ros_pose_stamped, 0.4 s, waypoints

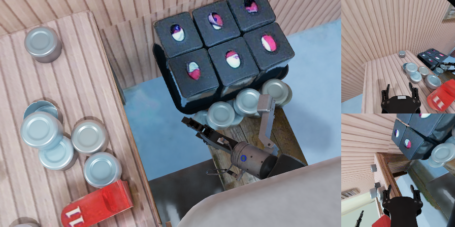R 270 -37 3, 66 48 -58, -45 -36 -82, 69. L 262 435 185, 77 -28 -57, -36 -93 -3, 70. Camera 128 73 862, 22 -8 -97, -32 -95 0
right_pose: {position: {x: 0.2702, y: -0.0371, z: 0.0034}, orientation: {x: -0.797, y: 0.392, z: -0.216, w: 0.406}}
right_gripper: {position: 0.0694}
left_pose: {position: {x: 0.2620, y: 0.4349, z: 0.1851}, orientation: {x: 0.870, y: -0.170, z: 0.458, w: 0.071}}
left_gripper: {position: 0.0704}

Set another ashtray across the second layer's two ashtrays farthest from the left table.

right_pose: {position: {x: 0.2980, y: 0.0204, z: 0.0960}, orientation: {x: -0.859, y: 0.279, z: -0.137, w: 0.406}}
right_gripper: {position: 0.0700}
